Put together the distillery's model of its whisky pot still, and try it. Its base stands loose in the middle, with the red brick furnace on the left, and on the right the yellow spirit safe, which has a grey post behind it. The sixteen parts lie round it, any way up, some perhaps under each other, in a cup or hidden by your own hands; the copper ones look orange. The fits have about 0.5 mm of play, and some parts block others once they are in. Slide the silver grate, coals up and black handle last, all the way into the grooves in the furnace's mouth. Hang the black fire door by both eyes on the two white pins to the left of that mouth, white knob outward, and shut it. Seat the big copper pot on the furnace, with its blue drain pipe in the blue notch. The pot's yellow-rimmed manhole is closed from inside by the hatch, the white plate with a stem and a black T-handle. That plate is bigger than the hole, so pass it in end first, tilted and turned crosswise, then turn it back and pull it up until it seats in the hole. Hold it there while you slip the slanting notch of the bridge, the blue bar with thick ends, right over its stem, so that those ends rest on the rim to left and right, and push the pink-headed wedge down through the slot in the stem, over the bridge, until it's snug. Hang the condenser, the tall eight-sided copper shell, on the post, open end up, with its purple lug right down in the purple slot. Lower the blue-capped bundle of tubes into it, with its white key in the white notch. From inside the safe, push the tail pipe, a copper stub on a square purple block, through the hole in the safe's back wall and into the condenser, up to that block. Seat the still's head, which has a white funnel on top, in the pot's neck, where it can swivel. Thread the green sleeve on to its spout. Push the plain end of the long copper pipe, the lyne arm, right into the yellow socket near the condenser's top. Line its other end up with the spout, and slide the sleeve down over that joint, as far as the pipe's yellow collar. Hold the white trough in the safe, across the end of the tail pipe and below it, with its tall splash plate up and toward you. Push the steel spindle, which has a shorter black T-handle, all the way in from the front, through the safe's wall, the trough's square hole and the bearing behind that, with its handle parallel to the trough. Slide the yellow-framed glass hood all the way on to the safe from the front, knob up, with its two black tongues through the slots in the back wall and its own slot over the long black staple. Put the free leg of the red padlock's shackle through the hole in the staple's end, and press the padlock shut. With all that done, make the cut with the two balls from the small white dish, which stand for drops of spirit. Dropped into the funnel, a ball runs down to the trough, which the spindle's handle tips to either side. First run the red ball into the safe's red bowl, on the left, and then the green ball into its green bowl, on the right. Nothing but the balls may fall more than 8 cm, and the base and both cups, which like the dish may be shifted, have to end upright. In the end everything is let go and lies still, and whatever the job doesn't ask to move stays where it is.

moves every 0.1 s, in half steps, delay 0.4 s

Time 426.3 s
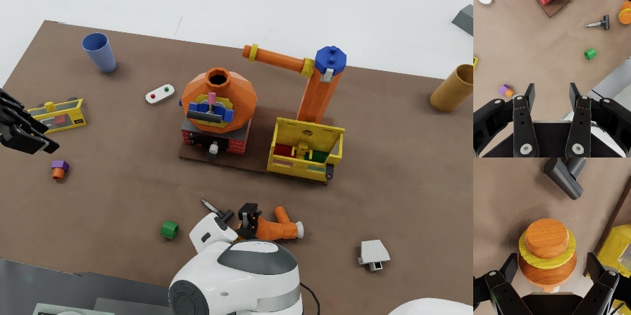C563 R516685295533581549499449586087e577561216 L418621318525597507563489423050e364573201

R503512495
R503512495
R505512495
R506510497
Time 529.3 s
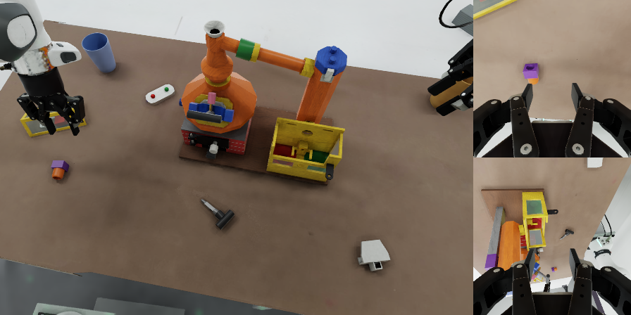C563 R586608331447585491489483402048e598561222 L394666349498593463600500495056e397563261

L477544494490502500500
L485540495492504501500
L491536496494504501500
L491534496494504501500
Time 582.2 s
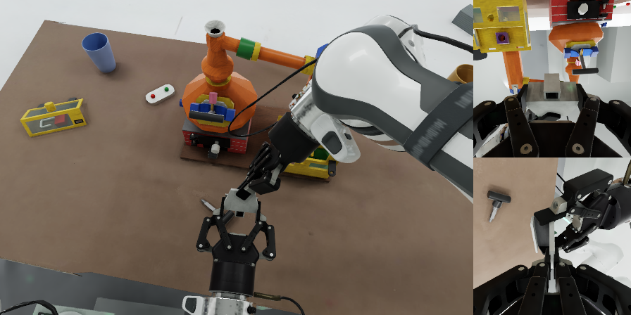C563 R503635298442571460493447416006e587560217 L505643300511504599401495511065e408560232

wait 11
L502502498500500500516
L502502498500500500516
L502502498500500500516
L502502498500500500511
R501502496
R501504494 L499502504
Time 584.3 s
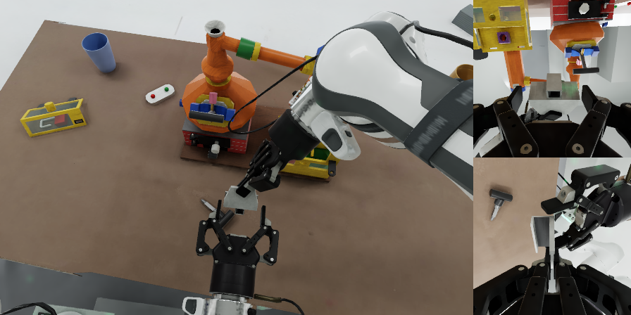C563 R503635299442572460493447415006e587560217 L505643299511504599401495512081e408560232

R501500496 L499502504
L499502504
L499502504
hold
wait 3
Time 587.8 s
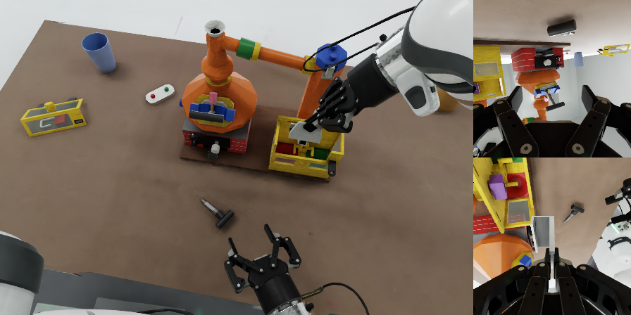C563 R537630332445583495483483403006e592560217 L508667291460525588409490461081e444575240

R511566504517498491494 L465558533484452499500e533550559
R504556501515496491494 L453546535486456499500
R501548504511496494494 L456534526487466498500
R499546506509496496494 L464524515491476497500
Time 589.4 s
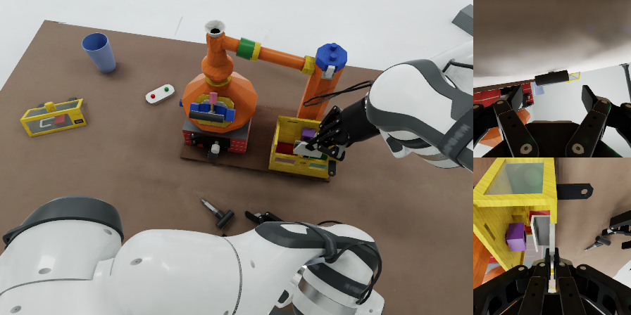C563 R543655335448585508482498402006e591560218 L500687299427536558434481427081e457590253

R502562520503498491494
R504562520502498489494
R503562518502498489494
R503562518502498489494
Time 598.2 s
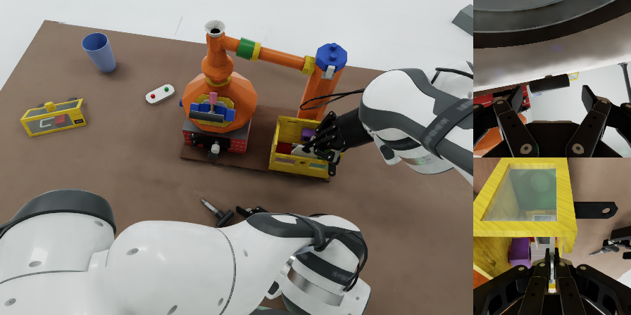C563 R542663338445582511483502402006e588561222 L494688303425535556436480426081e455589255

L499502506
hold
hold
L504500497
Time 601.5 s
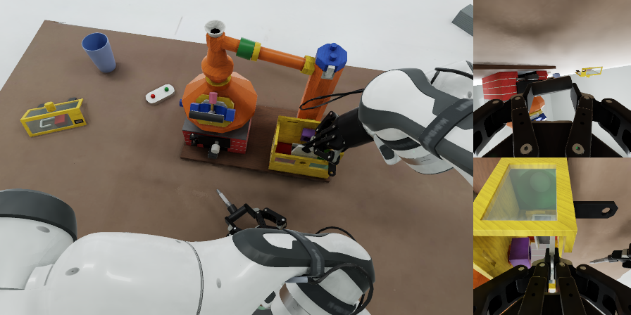C563 R542663338445583511482502402006e588561222 L503677303444538574418489443054e447580251

R503502504 L572484481506536501490
R502504502 L580482479508538499490
R500504502 L568482482506532499490
L571482487508536501490
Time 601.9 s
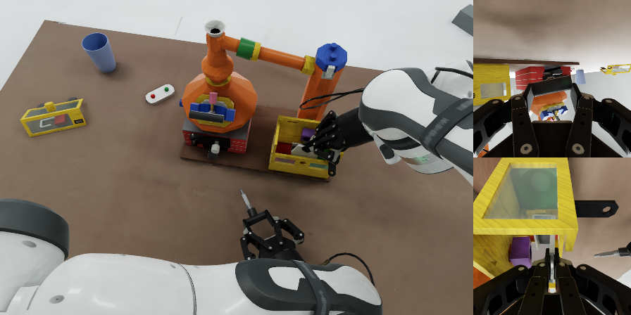C563 R542663338445583511482502402006e588561222 L514676300461536585408493461054e446578248

L576482494510540500490
L572484513510544498490
L560484530510542498490
L538484550510536498490
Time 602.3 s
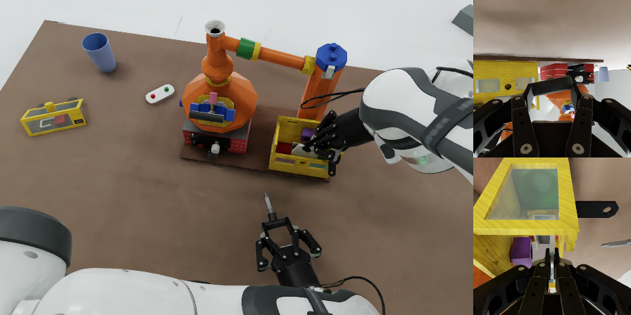C563 R543663339445583511482502402006e588561222 L525675297479534592402497478054e446578246

L519484562510530498490
L505486552506520499490
L500486545506514497490
L503484536506510497490
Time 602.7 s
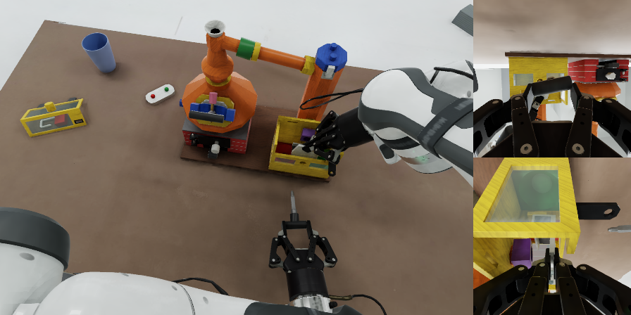C563 R543663339445583511482502402006e588562222 L537675298501530596400499501054e446577246

L506484531506508497490
L505486530504506497490
L505486530
L505484530
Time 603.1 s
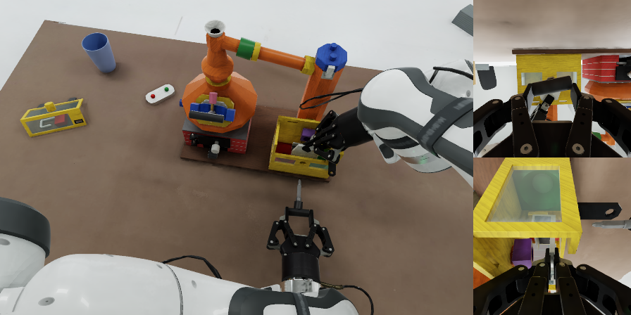C563 R543663339445583511482502402006e587562223 L539675305512527596401499513054e443575248

L505484526
L505484526
L505484526
L506484523
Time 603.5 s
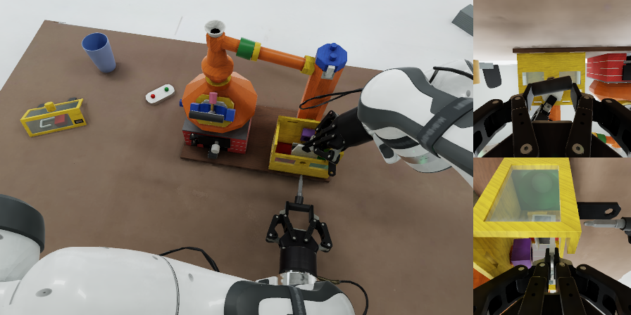C563 R543663339445583511483502402006e587562223 L539675308515526595401498516054e442575248

L506484519e496500509
L507484515
L506484513
L506486511
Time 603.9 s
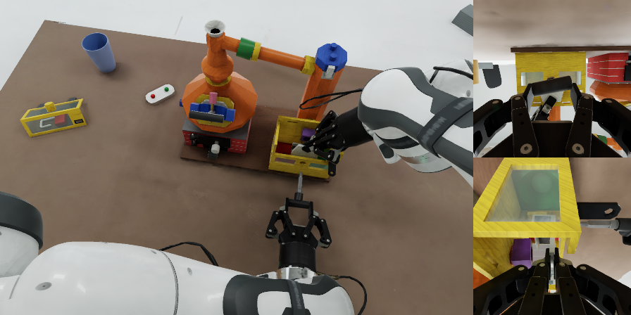C563 R543663339445583511483501402006e587562223 L539675310515526595401499516054e442575249

L506486509
L505486507
L505488505
L505492505
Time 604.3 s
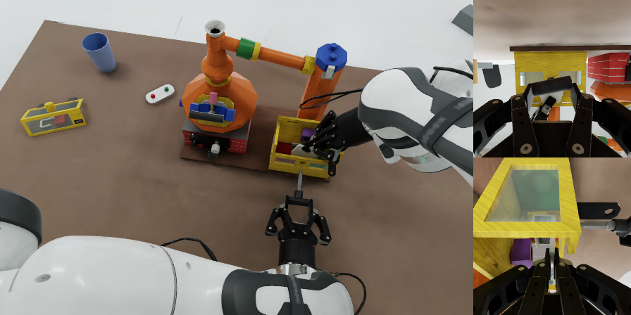C563 R543663339445583511483501402006e587562223 L539674311516526595401499516054e442575250

L503496504
hold
hold
hold
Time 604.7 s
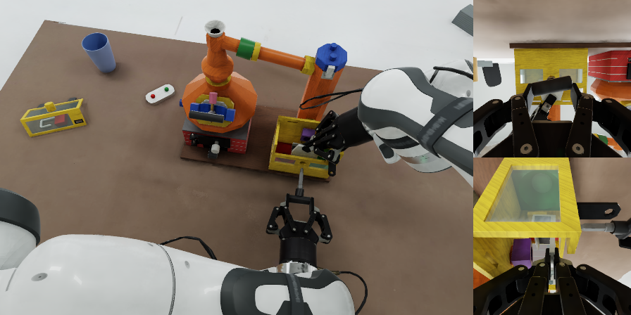C563 R543663339445583511483501402006e587562223 L540673312516525595401500516054e441575250

hold
L501502504
L501502506502500502490
L502502512503500504490
L503504516501500506490
L504506520
L506506523
L508508523
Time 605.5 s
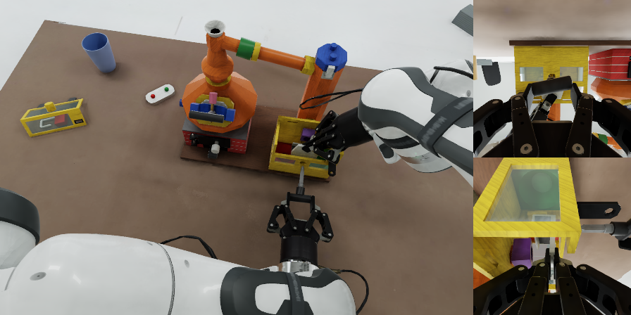C563 R543663339445583511482501402006e587562223 L540672312516525596401500516054e441575250

L510510523
L510512523
L511512528
L512512534
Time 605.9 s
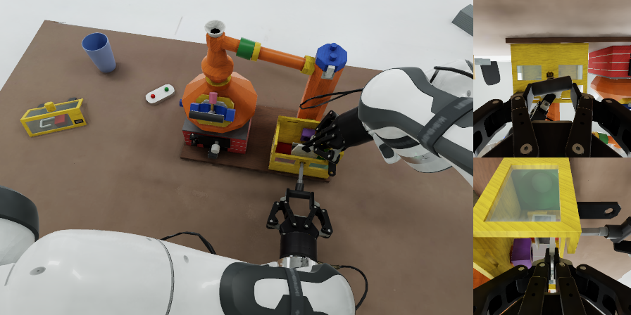C563 R543663339445583511482501402006e587562223 L540671315515524596401499516054e441575251

L515512540
L514512546
L515512550
L516512552
L514512554
L512512555
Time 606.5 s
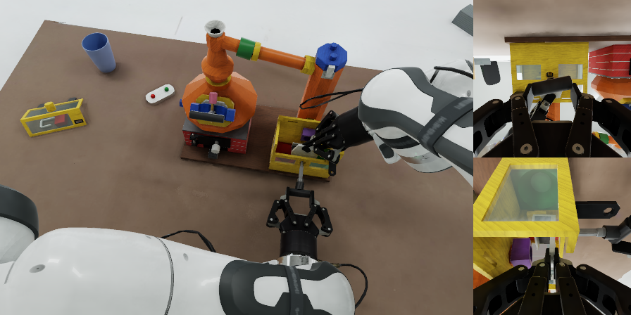C563 R543663339445583511482501402006e587562223 L540671315515524596401499516054e441575251

L513512559
R497502496 L511512561
R497502494 L511512563
R495502495 L511512561
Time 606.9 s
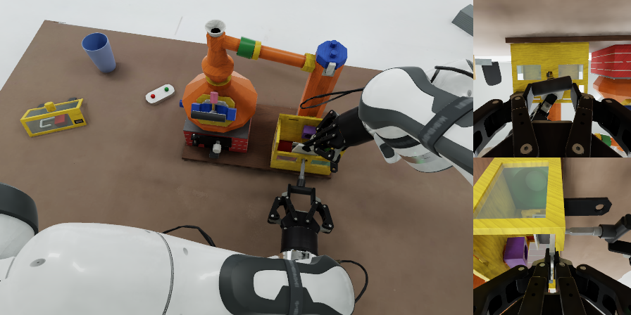C563 R543663339445583511482502402006e587562223 L541671317516524596401499517054e441575252

R495504493 L508512557
R495504493 L508510557
R495504493 L508510557
R495504493 L508510557
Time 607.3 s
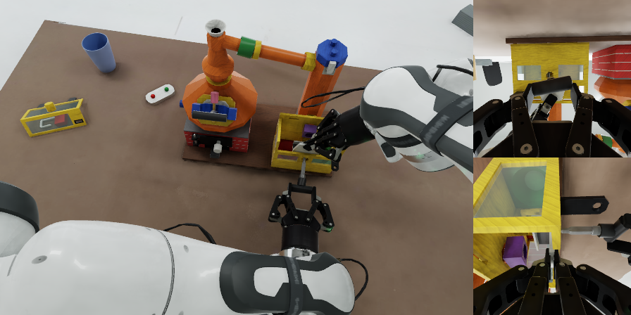C563 R543663340445583512482502402006e588562223 L541671318517525596402499517054e441575252

R495504493 L508510557
R495504493 L508510557
R495504493 L508510557
R495504493 L506508544
R495504493 L504506532
R495504495 L504504520
R497504496 L502504510
R497504496498498500494 L501502504500498502490
R497504496 L500502498
R500504500 L505504495498494502490
R501504504498494500494 L509508492497492505490
R501504504 L509508492497492505490
R503502508498494500494 L511514492497490505490
R506502511498494498494 L511520492495488505490
R506502513498494498494 L509524492495488505490
R509502517 L507524493495490507490
R509502517 L505522495497492505490
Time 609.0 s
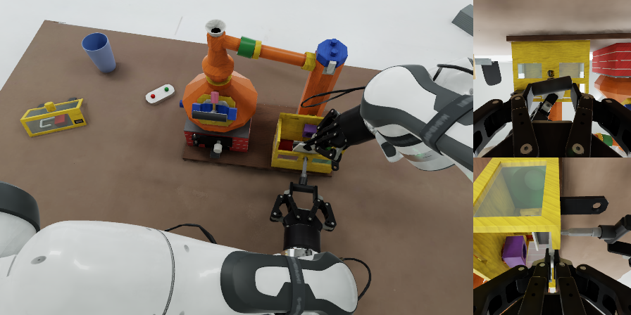C563 R543663340445583511484502401006e587562223 L542670318516524596401499516054e441575252

R509502517 L503520493497494505490
R509502517 L501520494497494505490
R509502515 L501518494497494505490
R511502514 L503516495497496505490
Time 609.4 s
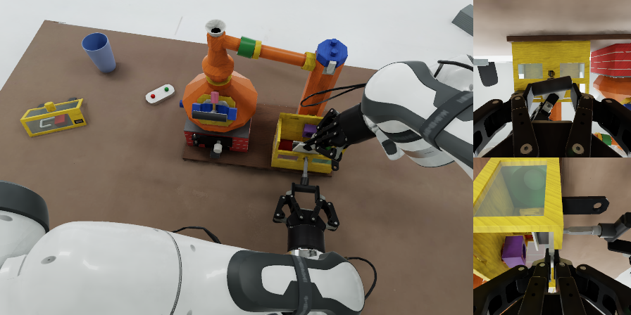C563 R543663339444582509485501401006e587562224 L543670318513525596401499514054e443576252

R511502514 L504510497
R510502512 L502506500
R508500509
R503500506
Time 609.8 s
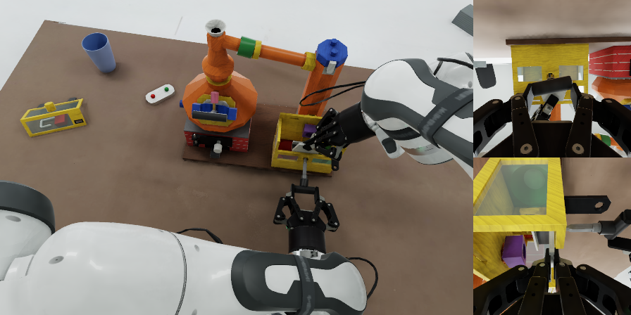C563 R543663340444583508486500401006e586562225 L543672317511526596401498512054e444577252

L498496500
L498496500
L498496500
L498496500
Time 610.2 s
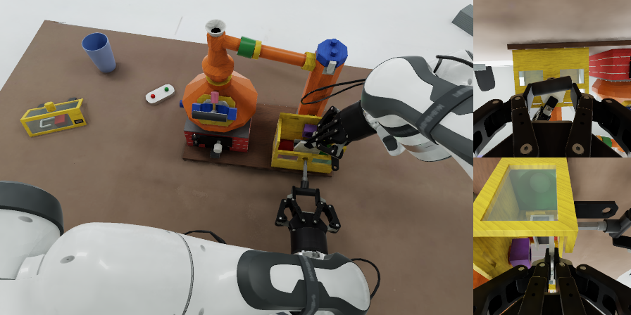C563 R544663341445583508487501401006e586563226 L544673317510527596401496511054e445578253

L498496502
L499496504
L499498506
L499498508
L501498508
L504498509
L504500509
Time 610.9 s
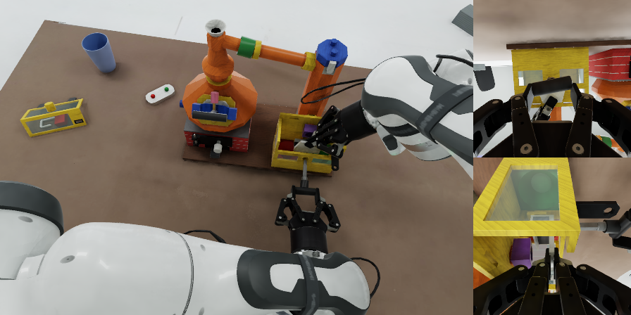C563 R544663342445583508487501401006e586563226 L543673317510527596401496511054e445578253

L504500511
L506502511
L506502509
L506502509
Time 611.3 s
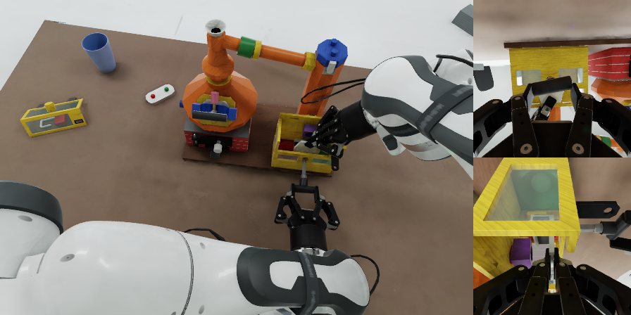C563 R544663342445583508487501401006e586563226 L543673318509526596401496510054e445578253

L506502509
L506502509
L506502509
L505502507
L505502505
L504502501
L504502499
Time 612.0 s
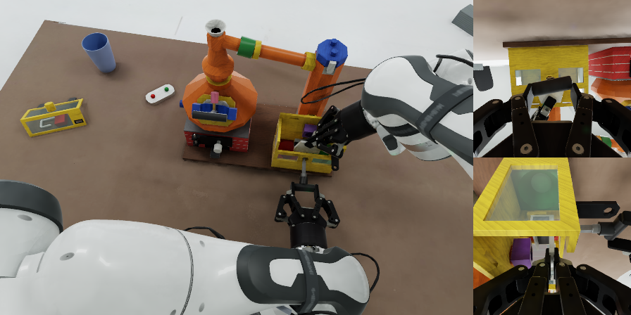C563 R544663342445583508487501401006e586563226 L543673319509526596401496510054e445578253

L504502497
hold
hold
L500502500
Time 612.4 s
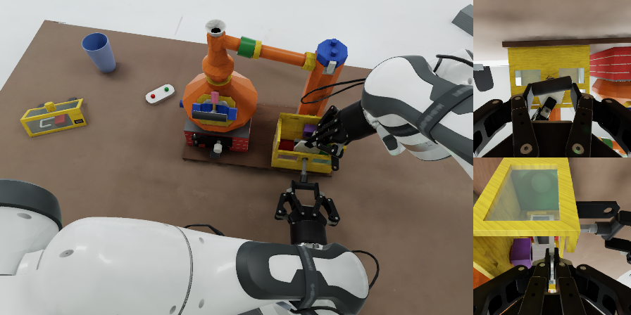C563 R544663342445583508487501401006e586563226 L543673320509527596401496510054e445578253

L500502502
L499502506
L499502508
L500502512
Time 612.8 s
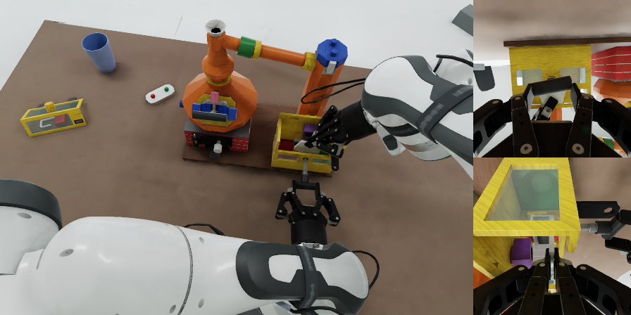C563 R544663342445583509486501401006e586563226 L544673321510527596401496511054e445578253

L500502512
L502502512
L503502514
L503500514
L503500514
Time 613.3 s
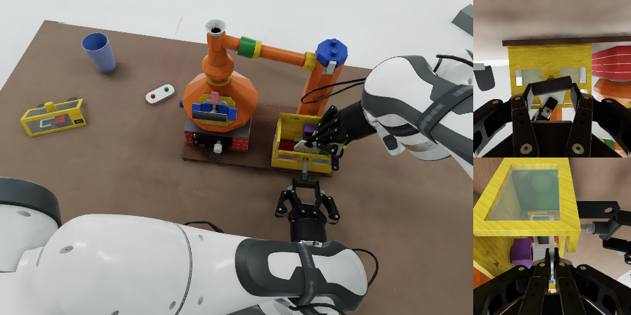C563 R544663342445583509486501401006e586563226 L544673322510527596401496511054e445578254

L504500511
L504500509
L503500508
L503500506
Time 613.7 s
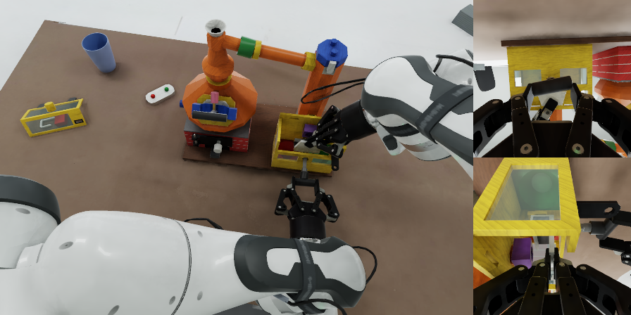C563 R544663342445583509486501401006e586563226 L544673323511527596401497512054e445578254

L503500506
L503500506
L503498504
hold
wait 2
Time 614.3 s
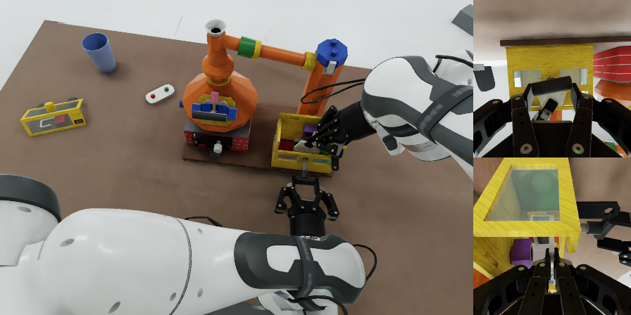C563 R544663342445583509486501401006e586563226 L544673324510527596401497512054e445579255

hold
hold
L498498500
L499498504
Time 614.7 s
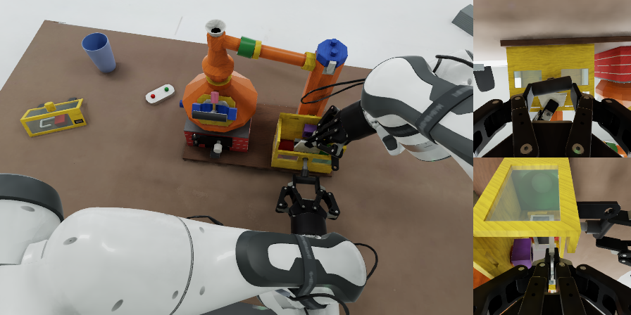C563 R544663342445583509486501401006e586563226 L544673324510527596401497511054e445579255

L499498506
L502498510
L502498512
L503498514
L503500516
L505500515
L505500515
L504500513
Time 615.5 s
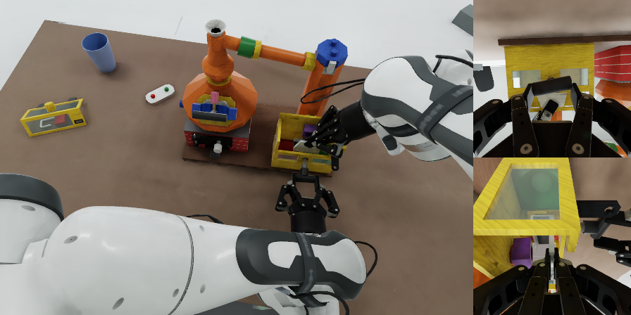C563 R544663342445583509486501401006e586563226 L544673325510527596401496511054e445579255

L502500512
L502500512
L502500510
L502498510
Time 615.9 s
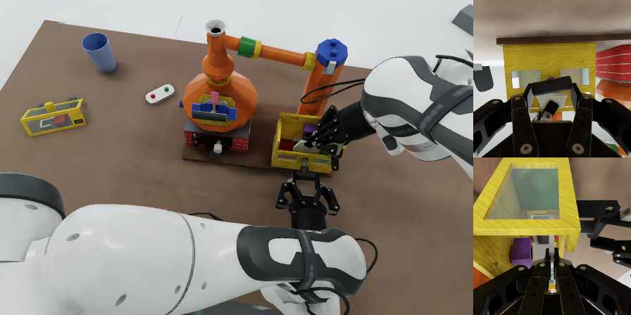C563 R544663342445583509486501401006e586563226 L544673327509527596401496511053e445580256

L502498510
L502498510
L502500510
L501500508
L501500508
L501500508
L501500508
L501500508
L501500508
L501500508
L501498508
L499498508
L499498508
L499498508
L499498508
L499498508
R500500498498500500514 L499498508
R500498498498500500511 L499498508
R500498498498500500511 L499498508
R502498502 L499498508
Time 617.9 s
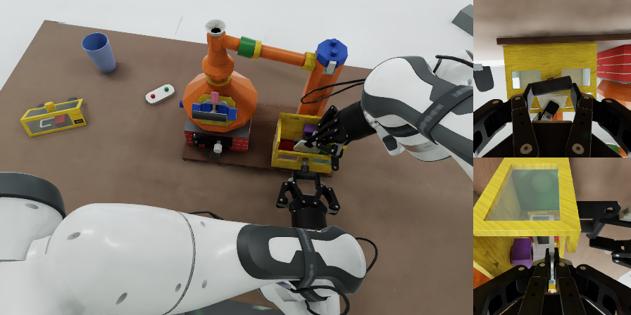C563 R544663342445583509486501401006e586563226 L545673327510527596401496511053e445580256

R504494509
R504494509 L499502494
R504494509 L500502490
R504496509 L500502490
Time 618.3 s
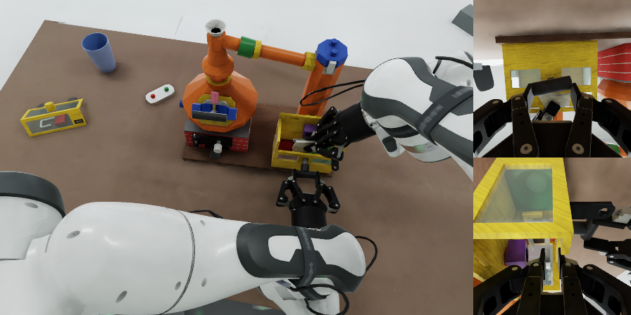C563 R544664340444583507487500401017e586563226 L545673328510526596401496511053e445580256

R504498509 L500502490
R501500508 L500502490
R501500508 L498502490
R501500506 L499502492
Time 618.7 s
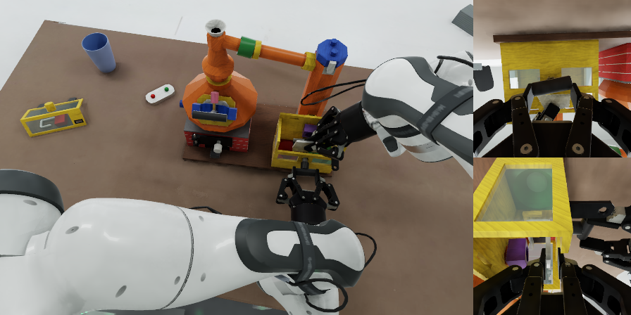C563 R544663340444583507487500401017e586563225 L545673329510527596401497511053e445580257

R499502506 L497502494
R499502504 L495502497
R499502504 L495502497
L496502499
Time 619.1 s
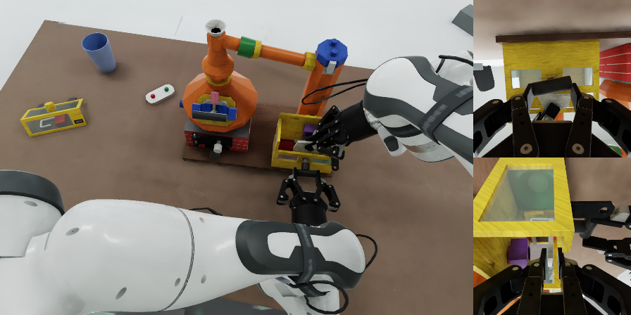C563 R544663341444583508486500401017e586563225 L545673329511527596401497512053e445580256

L496502499
R498504502
R500504502
R500504502
R500504502
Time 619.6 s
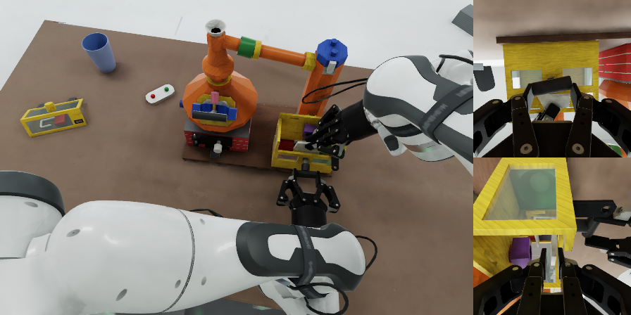C563 R544663341444583508486501401017e586563225 L545673328510526596401496512053e445580256

R500504502
R500504502
R500504502
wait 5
R506492497
R511484496 L500500502500500498490
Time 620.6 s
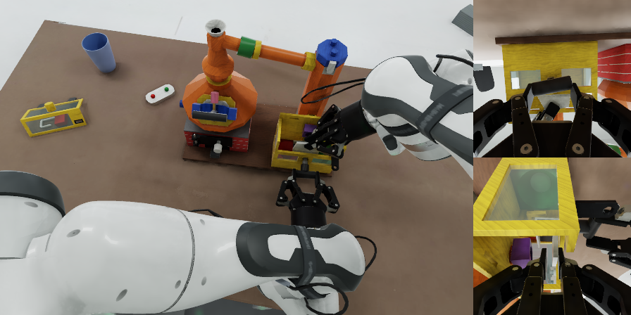C563 R544663342445583508486501401017e586563226 L545673328510527596401496512053e445580256

R519468494
R527456491
R538440483
R546428475498498502500 L501500504500502498490
R560418473498498502500
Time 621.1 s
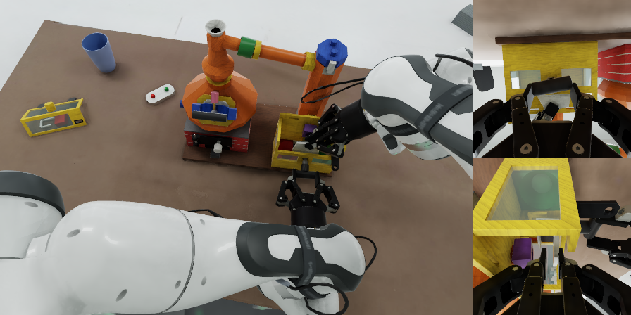C563 R545663342446584508486501401017e586563226 L545673328510527596401496511053e445580256

R570416469496498501500
R561428469
R561430469494496501500 L501500504
R563432468494496499500 L501500504
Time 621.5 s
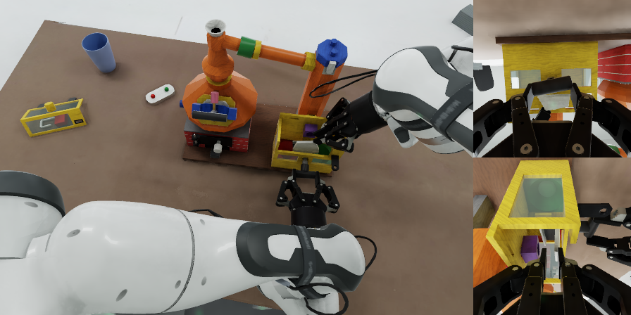C563 R550657343448585509486502401017e588562224 L545673328510527596401497511053e445580256

R568430469493496497500 L501500506
R548444475 L501500506
R548442473496498501500 L501498506
R552438472496496499500 L501498504
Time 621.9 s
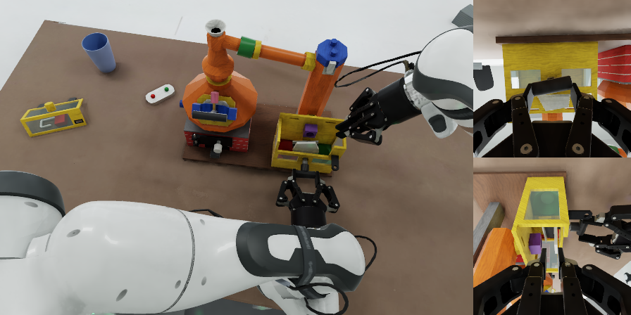C563 R560648341450586507486500401017e593560220 L545673328510527596401497511053e445580256

R562430470495496497500 L500498502
R546440473
R550438473496498501500 L500498502
R550440473496496499500
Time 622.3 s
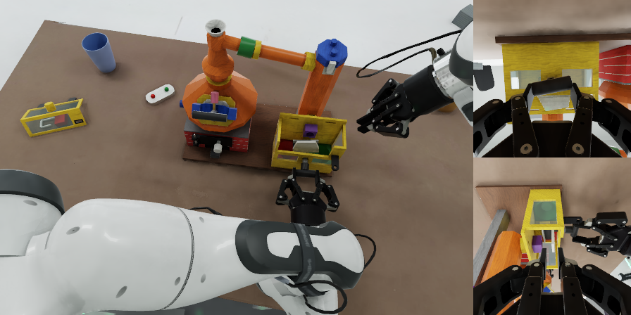C563 R569640339453588505487499401017e596560218 L545673329511527596401498512053e445580257

R552440472494496499500 L501498504
R538452477
R535460477
R531470480498498500500 L501498504
